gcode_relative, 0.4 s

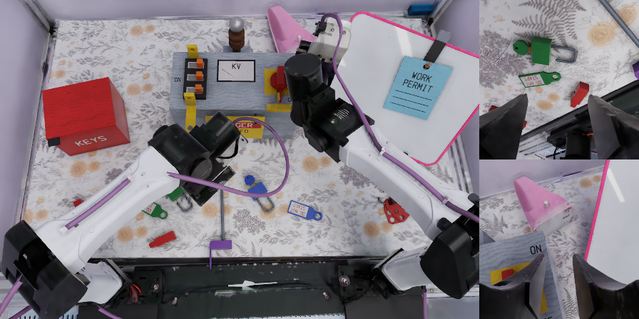R 445 -141 250, 92 -24 -29, -27 -96 -4, 29. L 216 126 143, 17 -1 -98, -73 -68 -12, 58. Camera 22 27 893, 31 -1 -95, -3 -100 0

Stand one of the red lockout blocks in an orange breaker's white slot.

T1 G91 G1 X-0.2 Y-0.8 Z0.0 A-0.1 B-0.1 C0.1 S29.6
T2 G91 G1 X-38.6 Y19.1 Z-25.1 A4.4 B6.4 C-6.8 S57.8
